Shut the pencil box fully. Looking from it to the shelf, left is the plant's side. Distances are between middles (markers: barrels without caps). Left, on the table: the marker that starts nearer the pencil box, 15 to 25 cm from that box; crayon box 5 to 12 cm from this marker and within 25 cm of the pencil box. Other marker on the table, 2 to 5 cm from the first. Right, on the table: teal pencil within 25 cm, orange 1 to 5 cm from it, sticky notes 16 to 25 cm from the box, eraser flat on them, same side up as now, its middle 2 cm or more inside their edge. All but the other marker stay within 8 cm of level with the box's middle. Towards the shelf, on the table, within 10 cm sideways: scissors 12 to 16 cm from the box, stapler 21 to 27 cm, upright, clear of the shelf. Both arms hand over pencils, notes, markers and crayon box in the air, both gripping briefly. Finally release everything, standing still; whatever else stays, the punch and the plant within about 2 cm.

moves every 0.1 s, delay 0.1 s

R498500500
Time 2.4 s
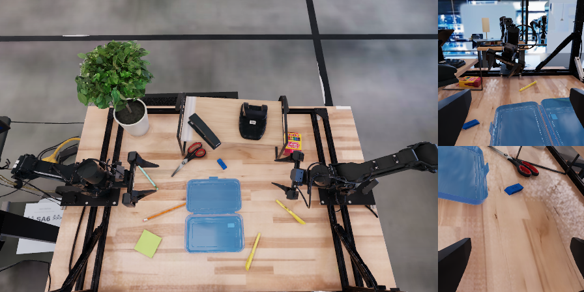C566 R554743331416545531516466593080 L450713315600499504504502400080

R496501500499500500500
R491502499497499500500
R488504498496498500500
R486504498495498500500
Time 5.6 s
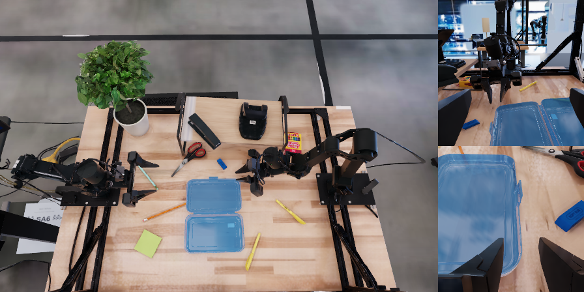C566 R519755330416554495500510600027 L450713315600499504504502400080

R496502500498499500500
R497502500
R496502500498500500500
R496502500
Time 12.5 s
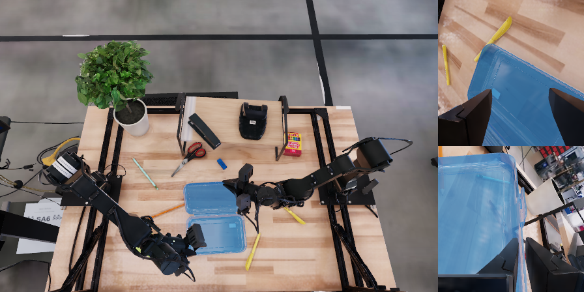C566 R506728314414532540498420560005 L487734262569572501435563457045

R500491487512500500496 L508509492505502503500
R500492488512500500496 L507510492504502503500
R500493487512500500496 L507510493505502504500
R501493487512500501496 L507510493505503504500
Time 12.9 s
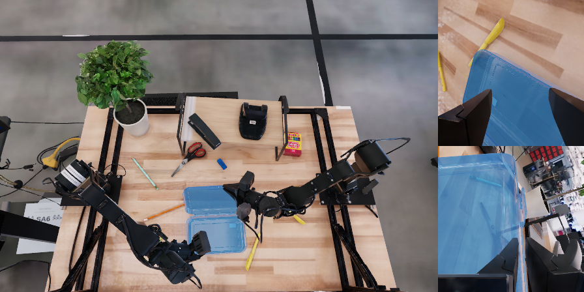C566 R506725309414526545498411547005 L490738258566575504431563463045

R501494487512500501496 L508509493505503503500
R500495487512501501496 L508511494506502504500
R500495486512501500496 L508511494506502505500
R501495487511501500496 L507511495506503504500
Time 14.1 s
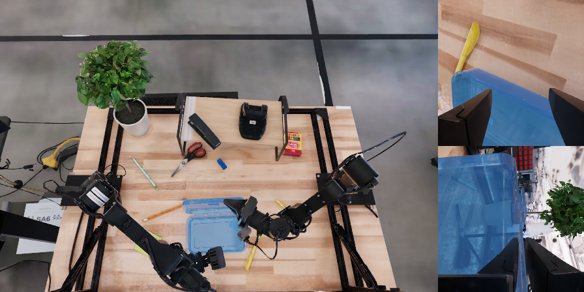C566 R506721297414506551499400510005 L498748254556582514420557482045

R501500494505501500496 L504506500505502503500
R500500495505500500496 L503506500504502503500
R500500495504500500496 L502505499503502503500
R500499495504500501496 L502505500503501502500
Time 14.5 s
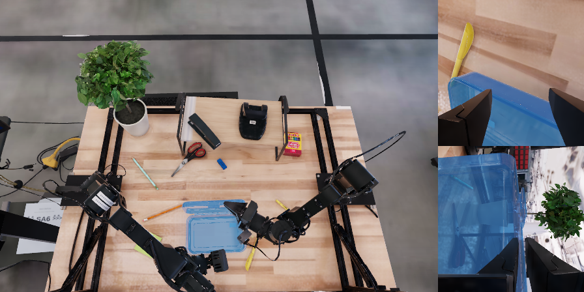C566 R506721294414502552499400503005 L499751254553583517418555487045

R500500495504500500496 L502504500503501502500
R501501496 L502503500
R500500498502500500496 L501504500503501502500
R500500499 L501504500503502502500
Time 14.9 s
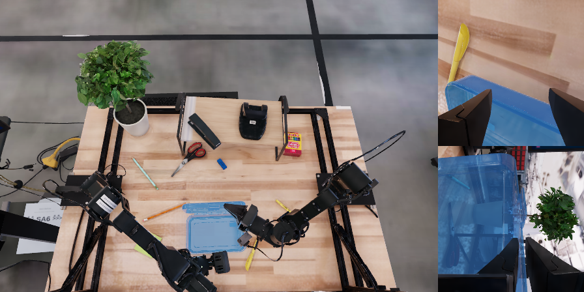C566 R506721293414500552499400498005 L500752254551584519416553490045

R500500498 L502504500503502502500
R500500498501500500496 L502504501503501502500
R500500498 L502504501503501502500
R501500499501500501496 L502503500503501502500
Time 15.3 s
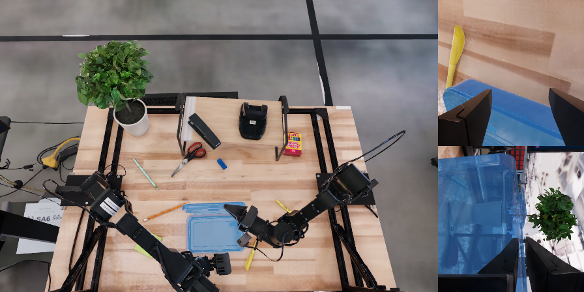C566 R506721292414499552499400497005 L500753254549584522414551494045

R500500499 L502502500
L501503500502501502500
L502504501502501502500
L502503501502501502500
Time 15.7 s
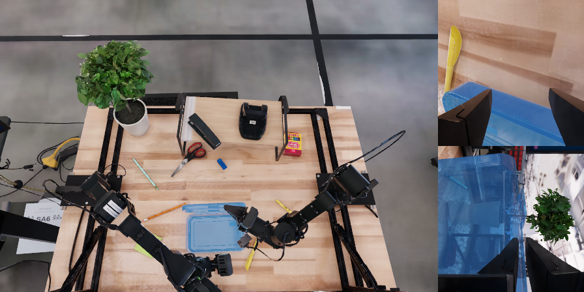C566 R506721292414498551500400495005 L501755254548585524413550496045

L501502500
hold
hold
hold
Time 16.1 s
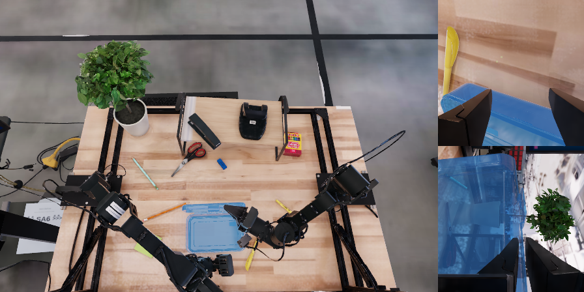C566 R506721292414498551500400496005 L501755254546585525413549497045

hold
R500500500500500500532
R500499500500500500532
R500500500500500500525
R501500500501500499507
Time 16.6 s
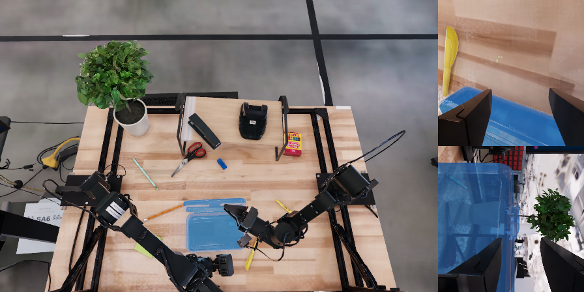C566 R506721292414498551500400495032 L501755254546585525413548497045

hold
hold
hold
hold
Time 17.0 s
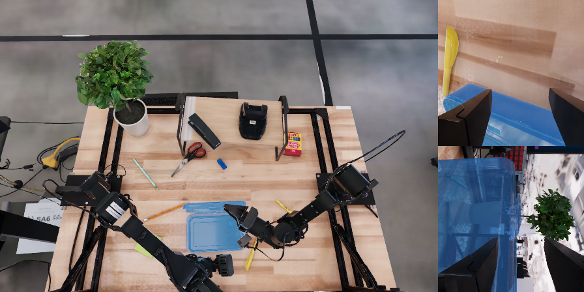C566 R507721292414498551499400495036 L501755254546585525413548497045

R500500498
R500501496
R501501490498500500500
R501501486497500500500
R501501485497501499500
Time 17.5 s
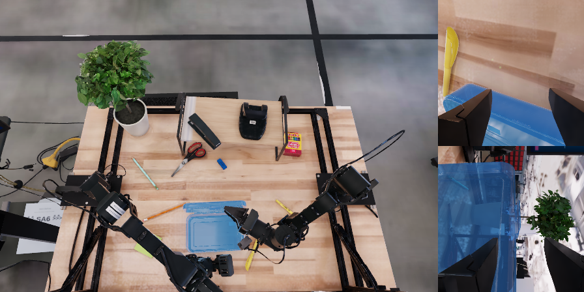C566 R507721289414499551499400496036 L501755254546585525413548497045

R501501490
R500500495492501498500
R498498498486501497500
R498497500481502497500
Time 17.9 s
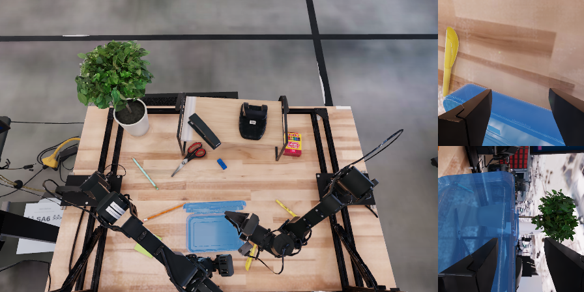C566 R507721286416507553496400508036 L501755254546585525413548497045

R498497501481502496500
R497496502479502496500
R498496503480503495500
R498496503480503495500
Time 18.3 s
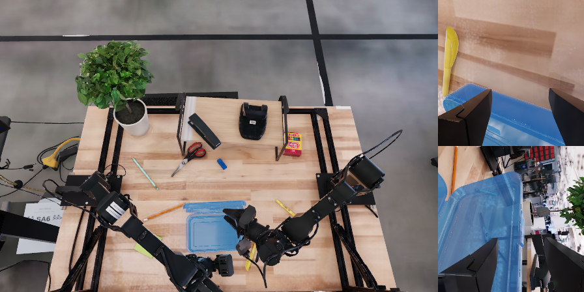C566 R506720286418524552492405531036 L501755254546585525413548497045

R497496503479502496500
R497496504479502496500
R497496505479502496500
R498494506480502496500
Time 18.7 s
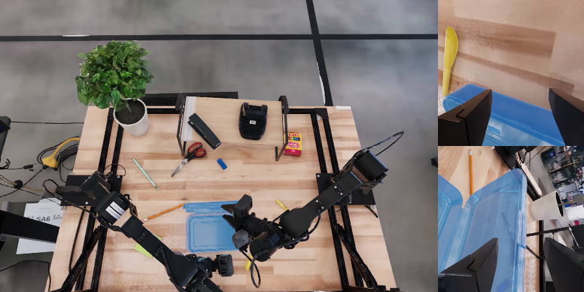C566 R505718288422543545488418557036 L501755254546585525413548497045

R498495506480502495500
R497496507480502495464
R497497508479503495464
R497496509479503496477
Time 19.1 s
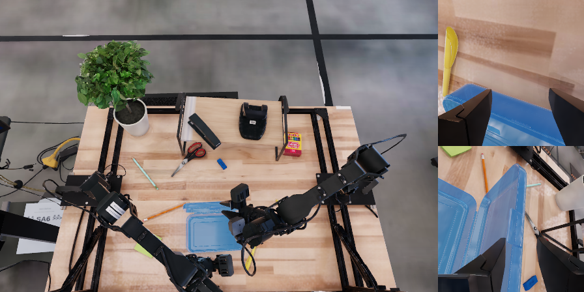C566 R503716292427561532486441580004 L501755254546585525413548497045

R497496509480502496500
R496498511480502496500 L500501502
R496499512480502495500 L499503502
R497501511479502495500 L498507503501501500500
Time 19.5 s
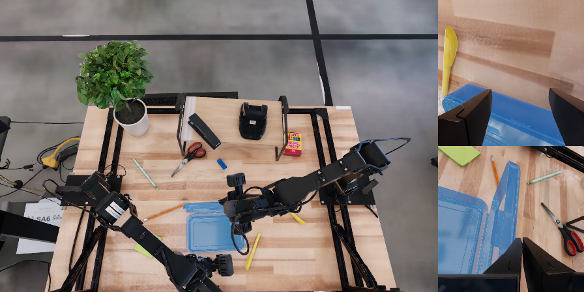C566 R502716296431571518486463592000 L501756254546585525412548498045

R497502511480502496500 L499509505
R498502507488501497500 L500506502
R498503506489502498500 L500505504
R498505506486502497500 L500504504500501499500
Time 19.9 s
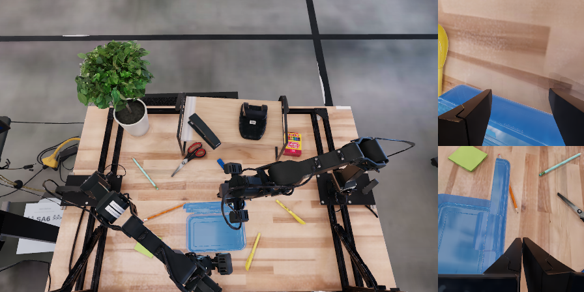C566 R501716300436576503488486598000 L501758256547585525412548499045

R498506506487501497500 L500504504
R498505504488501497500 L500502502
R498506503489501497500 L500501502
R498507504488501497500 L500501501
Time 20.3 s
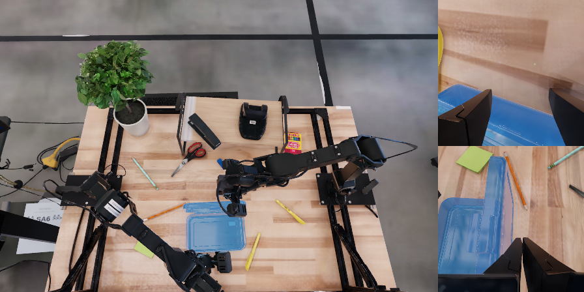C566 R500718302439578492490503599000 L501760257547585524413549500045

R498504502491501498500
R499505502493501498500
R499506501492501498500
R498506502492501499500
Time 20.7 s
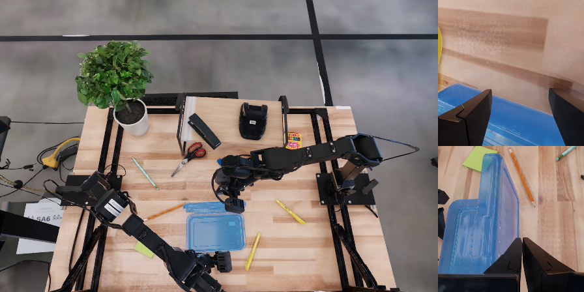C566 R500720303441579483493516598000 L501760257547585525413549500045

R499505500492501498500
R499505501493501498500
R499503501495501499500
R500503500496500499500
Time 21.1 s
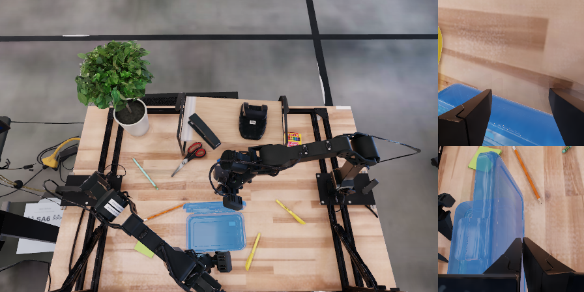C566 R499722304442578476495526596000 L501760257547585524413549500045

R500504499495500499500
R499504500494500499500
R499505501495501498500
R499504500495501498500
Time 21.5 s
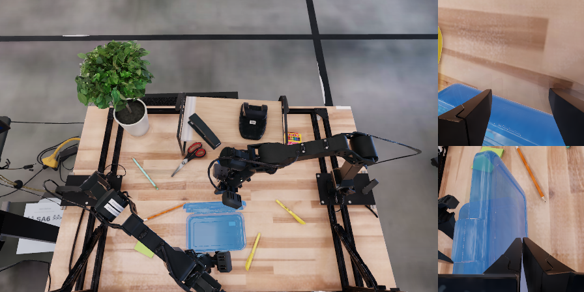C566 R499724304443577471496532594000 L501760257547585524413549500045

R499504500495501499500
R500504499495500499500
R500504501495500499500
R500504500495501499500
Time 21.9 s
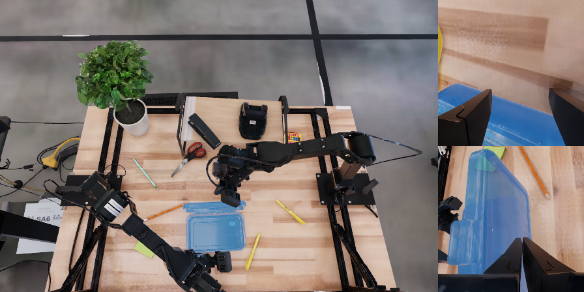C566 R499725304443575467497539592000 L501760257547585525413549500045

R499503500495501499500
R500503500
hold
hold
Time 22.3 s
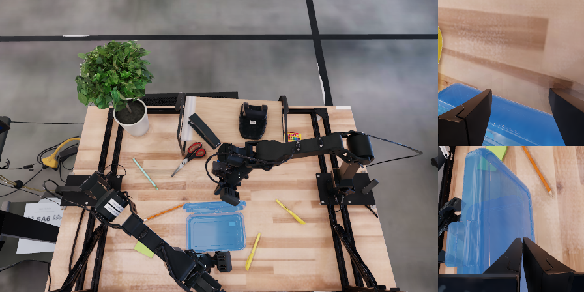C566 R498726305444574463499544590000 L501760257547585525413549500045

hold
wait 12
R500499498501500500500
R499498496502500500500
R499498491505500500500
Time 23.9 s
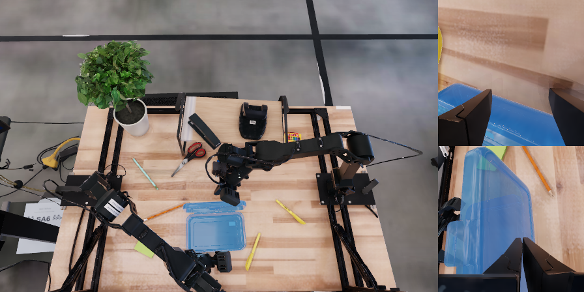C566 R498726304444574464499543590000 L501760257547585525413549500045

R500498488506500500500
R500499485507500500500
R500499486506500500500
R500499489505500500500
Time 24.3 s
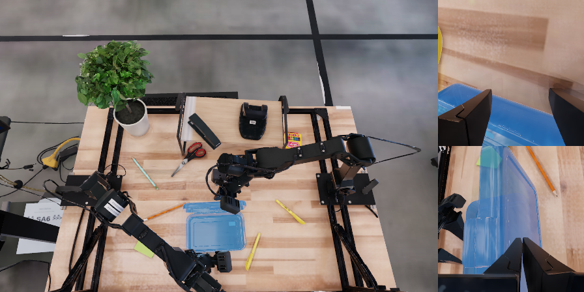C566 R498726299444577469498536593000 L501760257547585525413549500045

R500501489506501501500
R500503487507501501500
R500506486507500500500
R500504487507500500500
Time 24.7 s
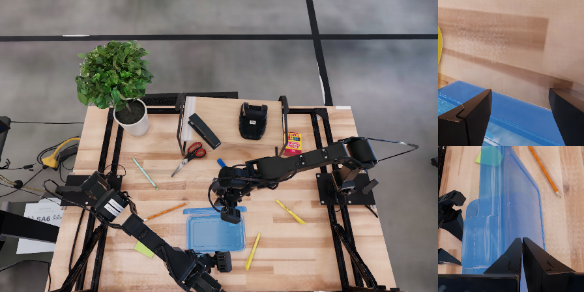C566 R499726294443579477498527596000 L501760257547585525413549500045

R500504486507500500500
R500503487506500500500
R500504487506500500500
R500506487507500500500
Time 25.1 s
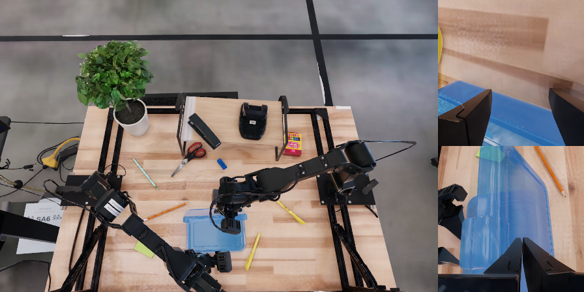C566 R499728288444581483497519598000 L501760257547585525413549500045

R500507488507500500500
R500507488507501500500 L498500499
R500508488507501500500 L497498498
R500509489506500500500 L493496497
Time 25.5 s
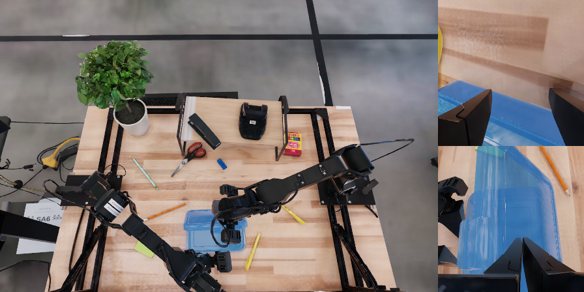C566 R499730283443582491498509600000 L500760257547585524413549500045

R499509489505500500500 L491494495
R500510489505500500500 L489494494
R500510489505500500500 L489493494
R500510490503500500500 L488495496499499500500
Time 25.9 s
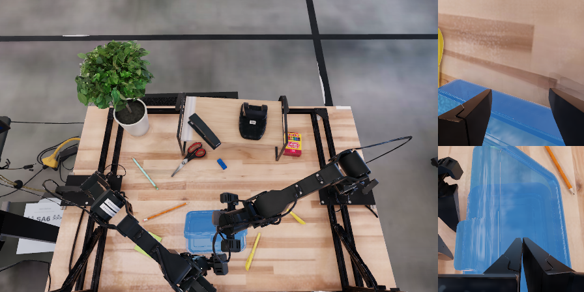C566 R499734278443582498497500600000 L496757255548585524413549500045

R499510490 L486496498
R499511490 L486497500499498500500
R500512491 L486497499
R501512490 L486497499500498499500
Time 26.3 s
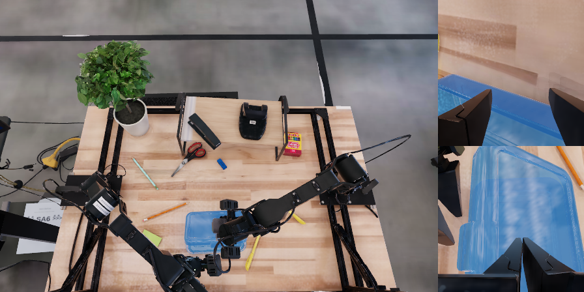C566 R499738275443582499497499600000 L492755254547585524413549498045

R500511490 L487496499
R500513492 L486497500499498499500
R500513494 L485497500
R500514493 L485497501499498499500
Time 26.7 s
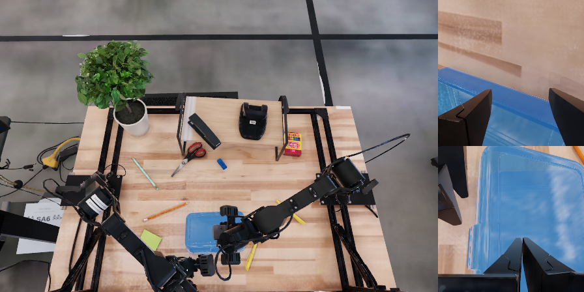C566 R499743271443582499497499600000 L487754254548584525414550495045

R500514494 L485496501499498499500
R500513494 L487496501
R500512495 L488496502498497499500
R500512496 L488495505498495498500
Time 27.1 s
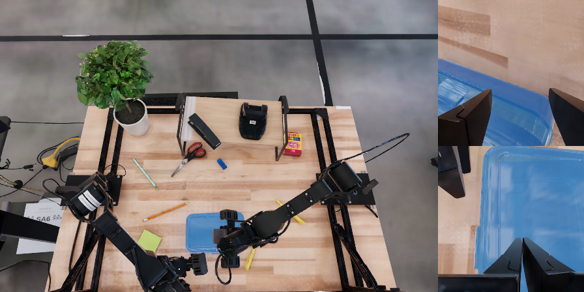C566 R499748269443582499497499600000 L481752254548584525415551492045

R500511498 L488494506498494498500
R500508499 L490495508496492497500
R500507499 L491495510495490496500
R500505498 L492496511495489496500
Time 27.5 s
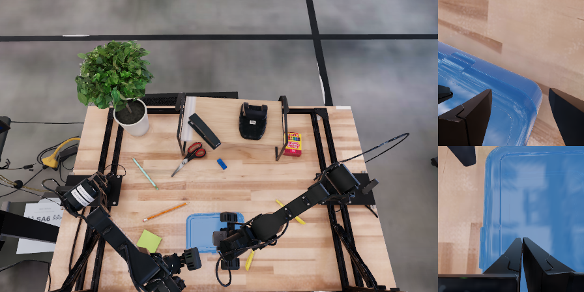C566 R499751268443582499497499600000 L477750257549583526418554482045

R500505500 L492497511495489495500
R501504500 L493498513495489495500
R501504500 L493499512495490496500
R501504500 L495499513495491496500
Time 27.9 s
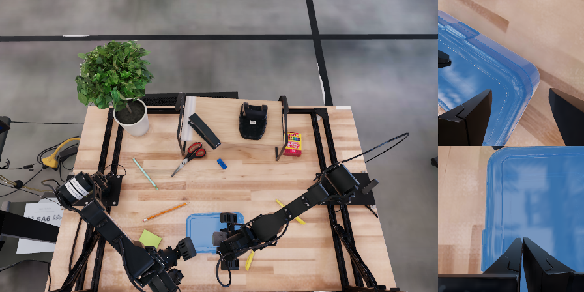C566 R499751267442582499498500600000 L474749262550582528425557466045

R501503500 L495500514495491496500
R501502500 L495499513496491496500
R501499500 L496499511496492497500
R501497500 L497500511497493497500
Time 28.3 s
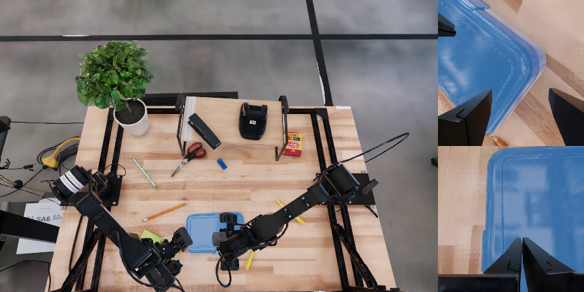C566 R499751267442582499498500600000 L472748267551581529434559454045

R501493501 L498500513497493497500
R502489501501499499500 L497501514496493497500
R503488501501497499500 L497502515496492497500
R504487500501496499500 L497502514496492497500
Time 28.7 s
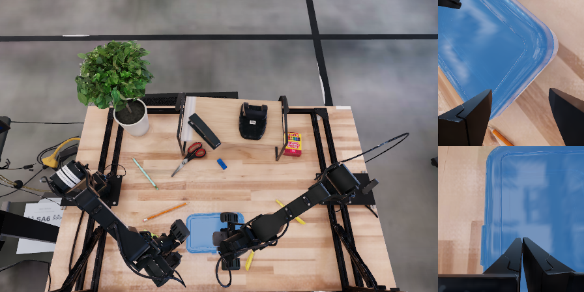C566 R500750268444583499497499600000 L471748272552580530441559445045

R509492501502493497500 L497501514496492497500
R511494502503492496500 L497501515497492497500
R512495502503491496500 L498501514497493497500
R509496501502494498500 L499501510498495498500
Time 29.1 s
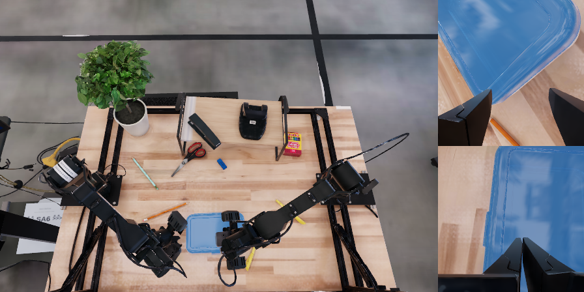C566 R504747268449586497487496599000 L470748278552579532450558436045

R504497501501496499500 L499501506498497499500
R507497501502494498500 L498501508498496498492
R511496501503492497500 L498502512497494497492
R514497502503490496500 L498503515496492497494
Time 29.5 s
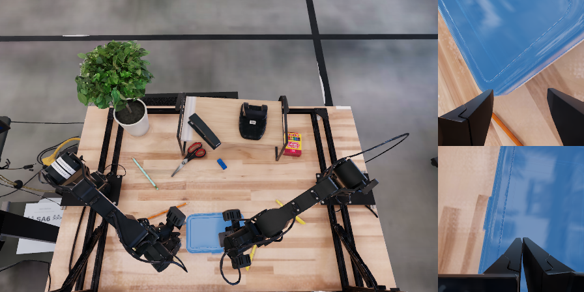C566 R507747268452588495479494598000 L469749281552579533456558431041

R514498502503490496500 L498502515496492497500
R513497502503490496500 L499502515497493497500
R511498502503493497500 L499502511498495498500
R508498501502495498500 L499501509498496498500
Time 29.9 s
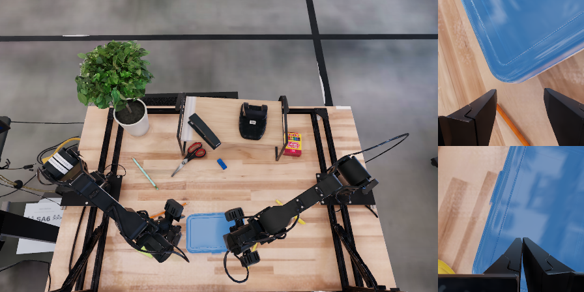C566 R513746269459591493466492594000 L469750287552578534466556425037

R510499501502493497532 L499501510497495498500
R512499502503491496532 L498502513497493497500
R514499502503490496524 L498503514497492497500
R514500503503490496506 L498502514496493497500
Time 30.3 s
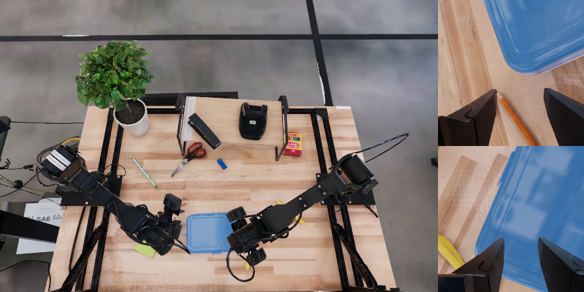C566 R518747270465593492454490588031 L468750292552577536475554420037

R513500503503490496500 L499502515496493497500
R513500502503490495500 L499502514497493497500
R514501502503490495500 L498503514497493497500
R513501503503490496500 L498502514497493497500
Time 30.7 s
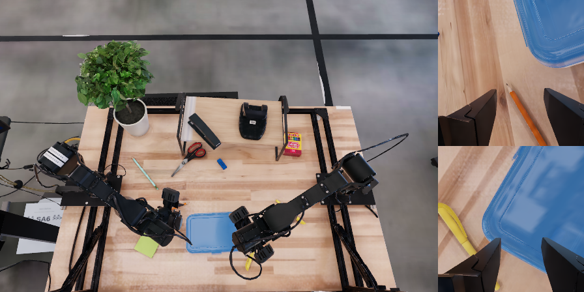C566 R523747270472596492444490582032 L467751297552577537484551416037

R513502502503490496500 L498502515496493497500
R513503502504489495500 L499502514496492497500
R513503502504489495500 L499502514496492497500
R512504502503489495500 L498502514496493497500
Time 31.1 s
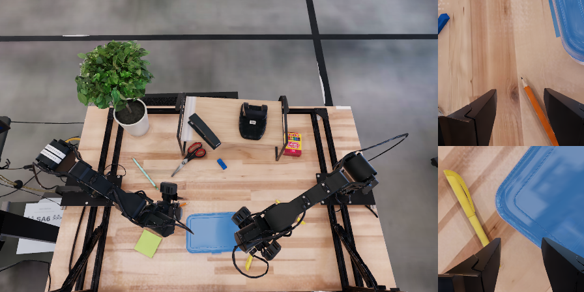C566 R528748271480598493432491572032 L467751303551577539495547412037

R512505502503489495500 L498502515496493497500
R512506502503489495500 L499502514497492497500
R512507502504489495500 L498502514497492497500
R511508503504489495500 L498502514496492496500
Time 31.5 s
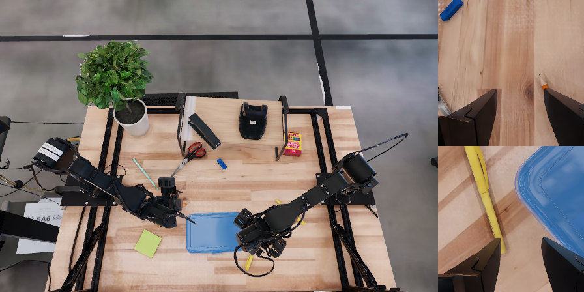C566 R533751272488599495421493561032 L466752309550576540507543410037

R510508502504489495500 L498502514496492496500
R509508502503489495500 L498501514496492497500
R508509502503489495500 L498501515496492497500
R508509502503489496500 L498502514496492497500
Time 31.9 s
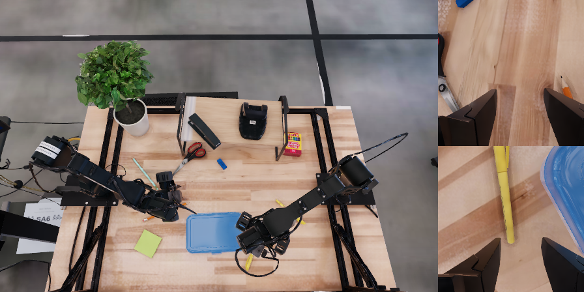C566 R538755273496600499412497548032 L465753315550576542519538409037

R505506502502492497500 L498502514496492496500
R502503501501496498500 L498502514496492496500
R500501500501498499500 L498502514496492497500
L497501514496492497500
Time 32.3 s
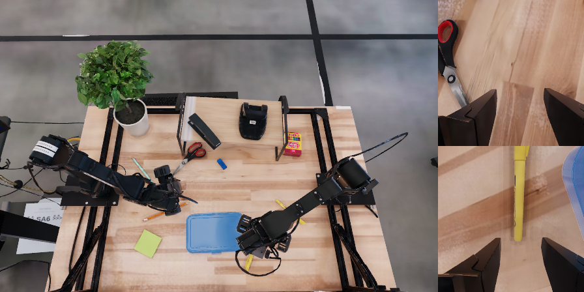C566 R540757274501600501408500539032 L465753320549576543531532410037

L497501515496492496500
L497501515496492496500
L498501514496492496500
L498501513496492497500
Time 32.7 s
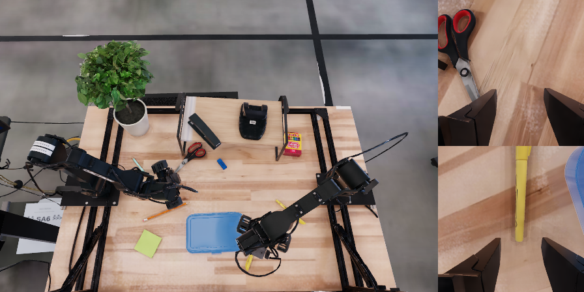C566 R540758273501600502408500539032 L464754326548576545542525413037

L497502514496492497500
L497501514496492496500
L497501513496492496500
L498501508497495498500
